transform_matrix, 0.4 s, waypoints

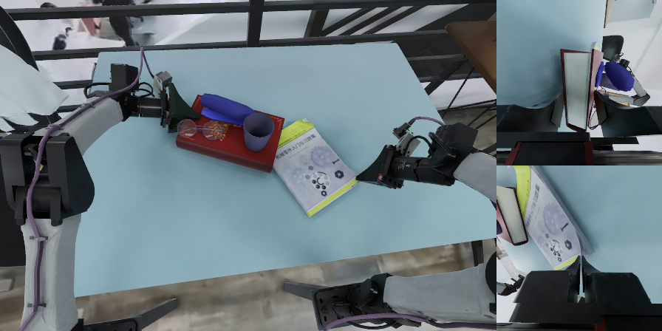R 297 -394 51, 51 33 -80, -22 -85 -49, 2. L 524 63 52, 12 -93 -34, -12 -35 93, 61. Camera 100 -13 616, 42 -11 -90, -13 -99 6
right matrix: 0.834 -0.216 0.508 0.297 -0.419 -0.846 0.329 -0.394 0.360 -0.487 -0.796 0.051; gripper: 0.002
left matrix: 0.986 -0.121 0.117 0.524 0.068 -0.349 -0.935 0.063 0.153 0.929 -0.336 0.052; gripper: 0.061

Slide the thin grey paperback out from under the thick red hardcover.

right matrix: 0.874 -0.132 0.469 0.289 -0.315 -0.887 0.338 -0.461 0.371 -0.443 -0.816 0.051; gripper: 0.000
left matrix: 0.985 -0.118 0.130 0.522 0.076 -0.385 -0.920 0.057 0.158 0.916 -0.370 0.048; gripper: 0.022
